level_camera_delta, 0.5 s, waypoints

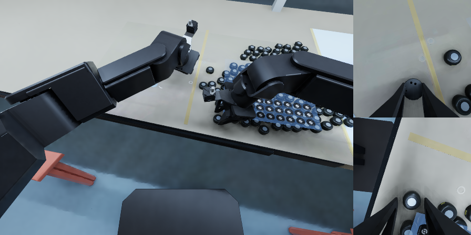R 130 401 233, -33 94 -3, -11 -1 99, 40. L 35 387 430, 28 81 51, 88 0 -48, 24. Base. Camera 422, 0 87 50, 100 0 0

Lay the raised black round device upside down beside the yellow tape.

R500510500500499501502 L499510501500500500489 B500500501
